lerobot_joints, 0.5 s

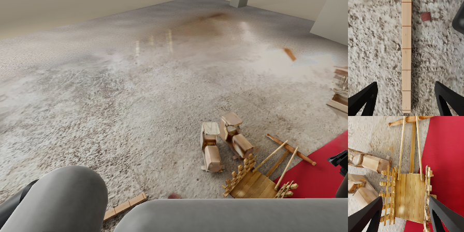R joints 11 13 61 -104 31 79 -10, 366 -542 431, 57 -13 -81, -69 -61 -38, 56. L joints 28 66 2 -96 -3 3 -46, 308 401 268, 16 -29 -94, -88 -47 -1, 68. Torso joints 276. Base. Camera 64 60 1012, 69 -1 -72, -1 -100 0
{"right_j1.pos": 10.7, "right_j2.pos": 13.1, "right_j3.pos": 61.3, "right_j4.pos": -104.5, "right_j5.pos": 31.5, "right_j6.pos": 78.8, "right_j7.pos": -10.3, "right_grip.pos": 63, "left_j1.pos": 28.4, "left_j2.pos": 66.4, "left_j3.pos": 1.6, "left_j4.pos": -96.0, "left_j5.pos": -3.5, "left_j6.pos": 3.4, "left_j7.pos": -45.9, "left_grip.pos": 76, "t1.pos": 276.2, "forward.pos": 0.0, "left.pos": 0.0, "turn_left.pos": 0.0}

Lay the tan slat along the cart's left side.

{"right_j1.pos": 10.7, "right_j2.pos": 13.1, "right_j3.pos": 61.2, "right_j4.pos": -104.4, "right_j5.pos": 31.5, "right_j6.pos": 78.8, "right_j7.pos": -10.3, "right_grip.pos": 64, "left_j1.pos": 28.4, "left_j2.pos": 66.4, "left_j3.pos": 1.6, "left_j4.pos": -96.0, "left_j5.pos": -3.5, "left_j6.pos": 3.4, "left_j7.pos": -45.9, "left_grip.pos": 77, "t1.pos": 241.2, "forward.pos": -0.1, "left.pos": 0.0, "turn_left.pos": 0.0}
